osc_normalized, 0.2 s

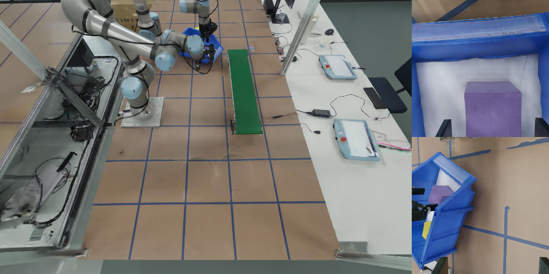R 377 -141 240, 0 67 -75, -1 -75 -67, 87. L 411 203 108, 0 0 -100, -53 -85 0, 82. Camera 433 -1118 967, -1 50 -87, 100 0 -2

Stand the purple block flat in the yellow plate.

[0.000, 0.000, 0.000, 0.000, 0.000, 0.000, -0.99, -0.001, -0.001, 0.002, 0.000, 0.000, 0.000, -0.87]
